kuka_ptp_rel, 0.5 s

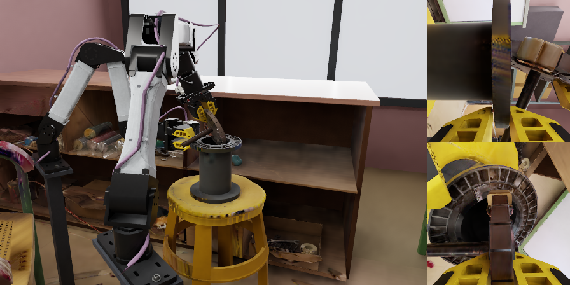R joints 45 122 120 -80 23 -32, 358 -46 231, 37 -18 -91, 89 -21 40, 12. L joints -27 123 40 79 47 -88, 334 3 157, 27 -96 -4, 2 -4 100, 13. Camera -211 -828 453, 58 76 -29, 80 -60 0

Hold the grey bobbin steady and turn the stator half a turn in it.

R: PTP_REL {A1 -0.18, A2 0.32, A3 0.54, A4 -0.56, A5 0.02, A6 -0.13}
R: GRIP(39.9)
L: PTP_REL {A1 0.17, A2 -0.05, A3 -0.03, A4 0.26, A5 -0.17, A6 -0.10}
L: GRIP(0.0)
